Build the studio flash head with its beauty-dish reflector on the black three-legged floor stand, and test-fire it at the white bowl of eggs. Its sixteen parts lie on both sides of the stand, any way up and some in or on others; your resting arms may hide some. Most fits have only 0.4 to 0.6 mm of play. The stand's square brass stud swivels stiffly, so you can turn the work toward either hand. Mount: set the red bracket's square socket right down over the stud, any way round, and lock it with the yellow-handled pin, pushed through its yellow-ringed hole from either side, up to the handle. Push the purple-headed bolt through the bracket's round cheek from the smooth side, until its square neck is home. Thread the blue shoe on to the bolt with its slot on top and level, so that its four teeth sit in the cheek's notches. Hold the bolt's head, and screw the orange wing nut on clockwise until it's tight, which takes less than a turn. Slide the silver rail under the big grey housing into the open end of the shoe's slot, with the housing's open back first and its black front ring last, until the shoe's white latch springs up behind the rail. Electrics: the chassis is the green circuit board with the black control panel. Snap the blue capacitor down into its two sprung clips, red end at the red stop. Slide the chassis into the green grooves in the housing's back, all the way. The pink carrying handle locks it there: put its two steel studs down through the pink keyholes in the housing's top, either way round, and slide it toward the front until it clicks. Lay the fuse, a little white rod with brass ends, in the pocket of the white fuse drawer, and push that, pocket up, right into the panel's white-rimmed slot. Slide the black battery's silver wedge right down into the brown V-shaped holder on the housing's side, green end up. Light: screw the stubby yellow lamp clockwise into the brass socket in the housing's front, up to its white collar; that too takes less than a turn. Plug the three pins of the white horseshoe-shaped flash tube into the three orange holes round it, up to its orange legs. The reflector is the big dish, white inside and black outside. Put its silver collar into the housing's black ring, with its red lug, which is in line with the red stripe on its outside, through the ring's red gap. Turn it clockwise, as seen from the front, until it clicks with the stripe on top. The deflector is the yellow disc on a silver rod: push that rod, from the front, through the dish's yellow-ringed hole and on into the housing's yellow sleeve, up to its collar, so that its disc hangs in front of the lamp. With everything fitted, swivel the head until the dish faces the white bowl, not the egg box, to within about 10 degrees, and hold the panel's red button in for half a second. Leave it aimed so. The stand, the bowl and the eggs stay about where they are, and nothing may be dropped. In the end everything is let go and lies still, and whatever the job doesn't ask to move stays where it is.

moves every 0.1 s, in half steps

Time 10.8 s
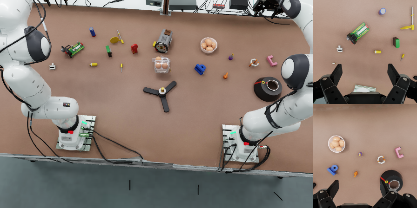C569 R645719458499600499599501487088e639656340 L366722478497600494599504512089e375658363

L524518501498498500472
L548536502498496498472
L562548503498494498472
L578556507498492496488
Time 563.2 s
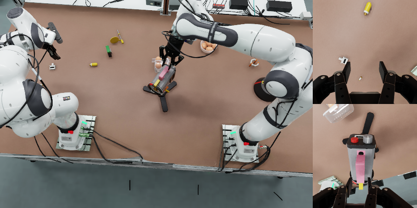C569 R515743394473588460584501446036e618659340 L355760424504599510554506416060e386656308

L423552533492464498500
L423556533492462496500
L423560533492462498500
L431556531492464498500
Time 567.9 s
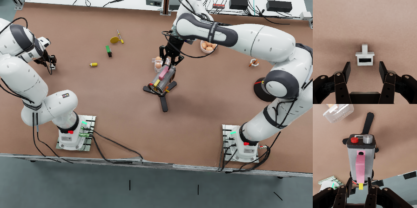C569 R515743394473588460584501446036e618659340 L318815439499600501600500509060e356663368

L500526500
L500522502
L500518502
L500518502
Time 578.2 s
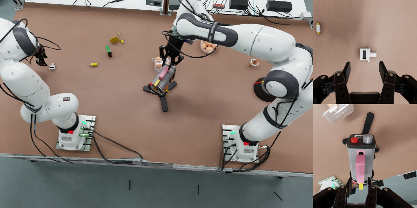C569 R515743394473588460584501446036e618659340 L317802439497600502481498598060e363659361

L510492504500440492500
L510492504500440492500
L510494504500438492500
L512494504502438492500
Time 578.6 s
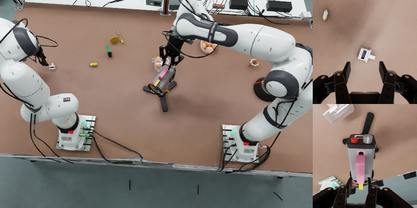C569 R515743394473588460584501446036e618659340 L317802438497600502454497589060e364659361

L512496504502440492500
L512496504502440492500
L510498504500440492500
L510500504500440492500
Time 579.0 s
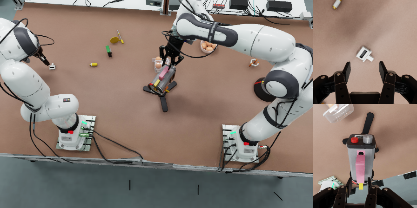C569 R515743394473588460584501446036e618659340 L317802438497600502431497572060e364658361

L510502504500440492500
L510504504500440494500
L510508504500440494500
L510510504500440494500
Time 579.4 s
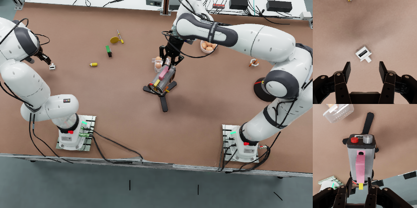C569 R515743394473588460584501446036e618659340 L317802438497600502413497549060e364658361

L508512504502442494500
L508514504502444494500
L506516504502446494500
L504518506502448494500
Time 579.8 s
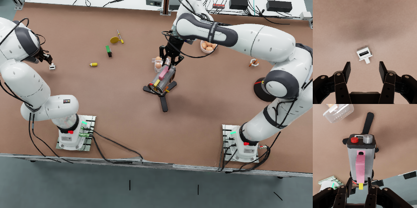C569 R515743394473588460584501446036e618659340 L318802438499600502403498525060e365658361

L502520508502452496500
L502520508500456496500
L502522510500460496500
L500522510500462496500
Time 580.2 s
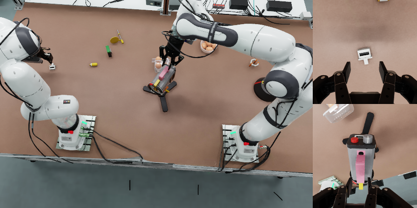C569 R515743394473588460584501446036e618659340 L318803437499600502400499505060e365659362

L500528510500468498500
L498532512500472498500
L498534512500480498500
L500536510500486498500
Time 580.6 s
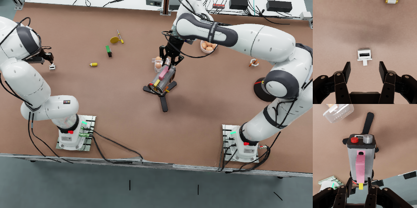C569 R515743394473588460584501446036e618659340 L318805437499600502400499495060e365659363

L498538510500490498500
L498534512500492498500
L500528512500494498500
L500522512
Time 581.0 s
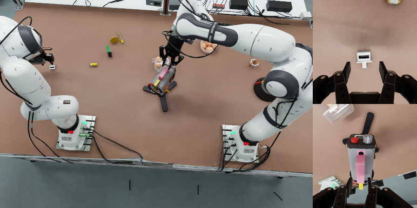C569 R515743394473588460584501446036e618659340 L318807437499600501400499493060e365660365

L501518514
L501516514
L501514514
L501514514
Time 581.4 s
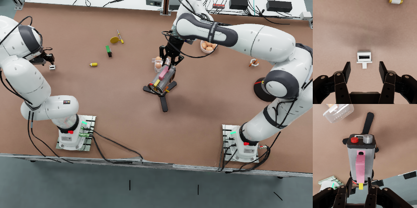C569 R515743394473588460584501446036e618659340 L318808438499600502400500491060e365661366

L500512512
L498508510
L498502506
hold
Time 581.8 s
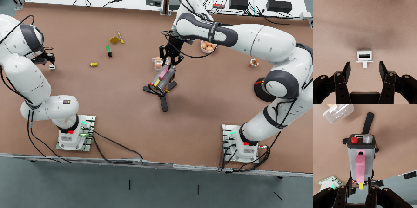C569 R515743394473588460584501446036e618659340 L318810439500600501400500491060e365662369

L500496498
L500496496
L502496494
L502496494
L502496494
L502496494
L502496494
L502496494
L502496494
L502496496
L502496496
L502496496
L502496498
L502494498
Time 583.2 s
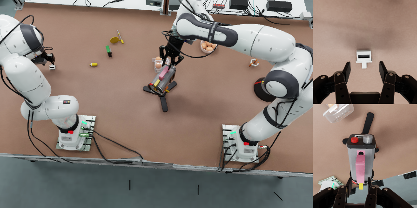C569 R515743394473588460584501446036e618659340 L318810439500600501400500491060e364662369

L502494500
L502496500
hold
hold
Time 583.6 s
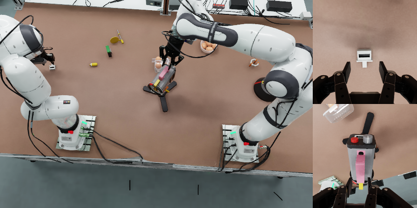C569 R515743394473588460584501446036e618659340 L318809439500600502400500491060e364661368

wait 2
L500518500
L500534500
L500534502
L496544504
L492552508
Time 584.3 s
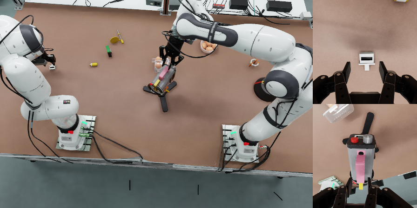C569 R515743394473588460584501446036e618659340 L319811438501600502400502491060e364662369

L490556510
L488550510
L486548511
L487542513
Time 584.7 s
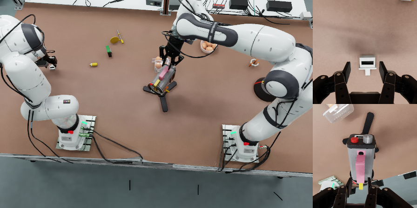C569 R515743394473588460584501446036e618659340 L320815437501600501400502491060e364663372

L487542515
L487542515
L487544517
L485540517
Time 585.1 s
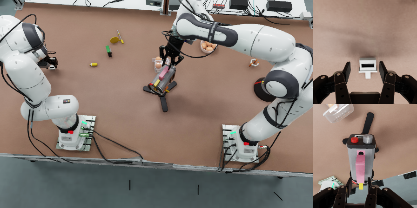C569 R515743394473588460584501446036e618659340 L320818437501600502400502491060e363665373

L485536517
L485530517
L485526517
L485524517
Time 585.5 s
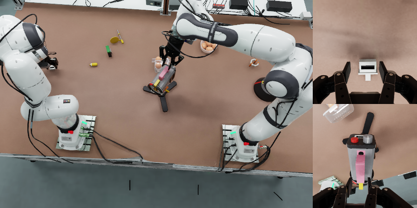C569 R515743394473588460584501446036e618659340 L320819437501600501400501491060e363665375

L485522517
L487522515
L490518510
L496512506
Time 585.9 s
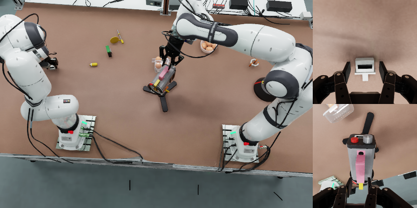C569 R515743394473588460584501446036e618659340 L318822439500600501400500491060e362667377

L498504502
hold
L502492498
L502492498
L502492498
L502492498
L504492498
L504492498
L504492498
L504492496
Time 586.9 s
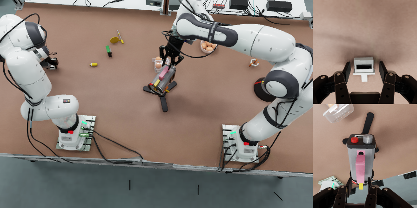C569 R515743394473588460584501446036e618659340 L318823440500600501400500491060e362668379

L504494496
L504496494
L504498492
L504500492
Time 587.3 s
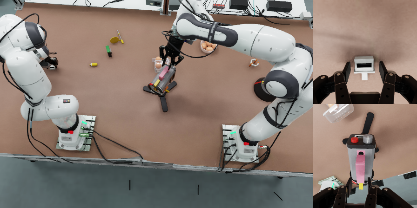C569 R515743394473588460584501446036e618659340 L318822440500600502400500491060e362668378

L502500494
hold
hold
L500500500500500500460
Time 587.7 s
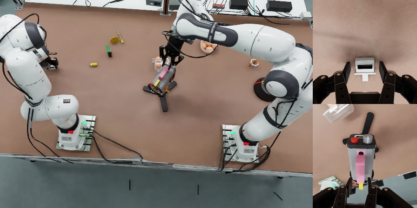C569 R515743394473588460584501446036e618659340 L318822439500600502400500491060e362668378

L500500500500500500460
L500500500500500500460
L500500500500500500460
L500500500500500500465
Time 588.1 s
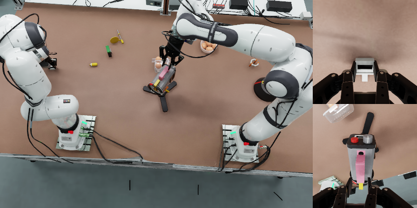C569 R515743394473588460584501446036e618659340 L318822439500600502400500491036e362668378

L500500500500500500465
L500500500500500500465
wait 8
L500478500
L500456500
L508434502500512500490
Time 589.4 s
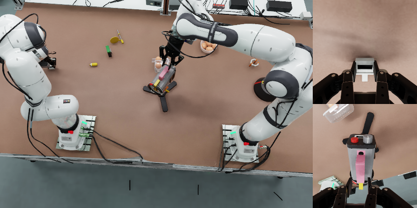C569 R515743394473588460584501446036e618659340 L318820439500600502400500491036e363666376

L518420503498524500490
L544422508498536500490
L567432511498542502490
L566450509498540502490
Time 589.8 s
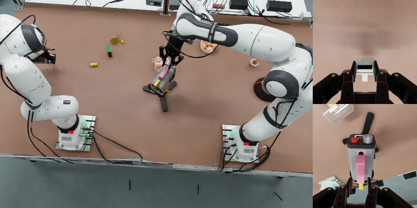C569 R515743394473588460584501446036e618659340 L323809442502600503400501506036e366661368

L577464511498536504490
L579472513496534504490
L585474517496534504490
L567480515496526504490
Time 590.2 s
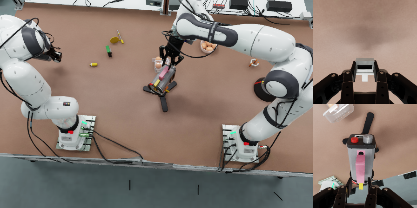C569 R515743394473588460584501446036e618659340 L336804444502600502403501523036e369659363

L569482517498524504490
L571482517498524504490
L583482521498526504490
L567484517498520504490
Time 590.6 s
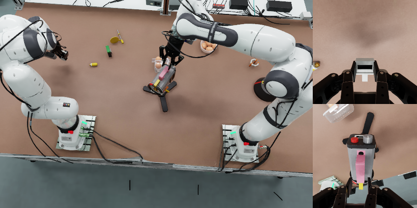C569 R515743394473588460584501446036e618659340 L347802447502600502406502534036e371658362

L571486517498520504490
L573486519498518504490
L583486521498520506490
L567488519498516506490
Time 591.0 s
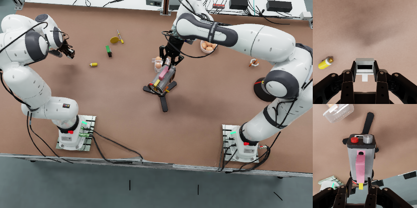C569 R515743394473588460584501446036e618659340 L358801449503600502410502543036e374657361

L571488521498516506490
L573488525498516506490
L581488531498518506490
L565490529498512506490
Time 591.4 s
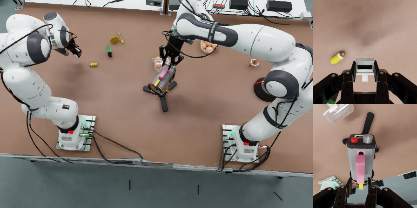C569 R515743394473588460584501446036e618659340 L370799451503600502414502551036e376657360

L569490531498512506490
L571494531498514506490
L581496535498516506490
L565498531498512506490
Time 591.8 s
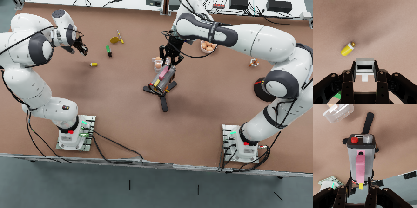C569 R515743394473588460584501446036e618659340 L381797454504600502419502558036e378657360

L569502533498512506490
L572506537498512506490
L582510541496514508490
L566514537496512508490
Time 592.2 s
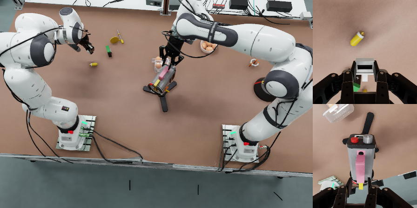C569 R515743394473588460584501446036e618659340 L392795456504600502423502564036e380658360

L572518541496512508490
L574520543498512508490
L578522545498512508490
L588522546498514508490
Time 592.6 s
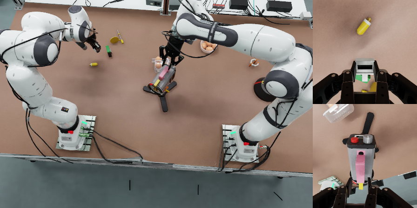C569 R515743394473588460584501446036e618659340 L403795459504600502428502570036e383659363

L592522546496516508490
L586524547496514506490
L588524548498514506490
L588526548498514508490
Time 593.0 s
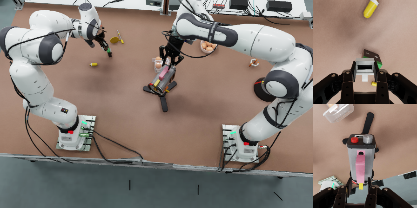C569 R515743394473588460584501446036e618659340 L416795462505600501435502576036e387661367

L584526545498514508490
L588528544498514508490
L592528546498514506490
L590530546498514506490
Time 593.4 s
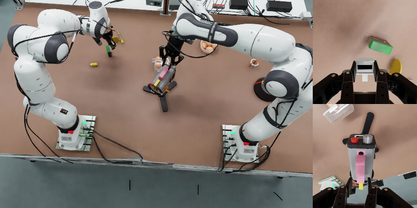C569 R515743394473588460584501446036e618659340 L429795465505600501441502581036e391664371

L592530548498516508490e554550556
L594532550500518508490e556554556
L598534550500518508490
L576534545500516508490
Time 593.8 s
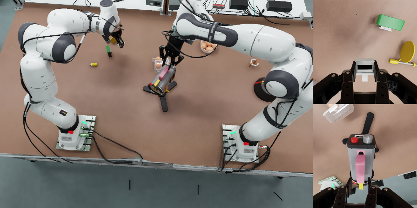C569 R515743394473588460584501446036e618659340 L443795469505600501448502586036e397668375

L572536545500516508490
L574536547500518508490
L584536549500520508490
L574536543500516506490
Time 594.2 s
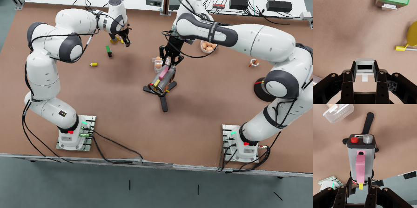C569 R515743394473588460584501446036e618659340 L453796472504600500455502590036e401672379

L580540543500518506490
L582542545500520506490
L592544546500524506490
L576542541500518506490
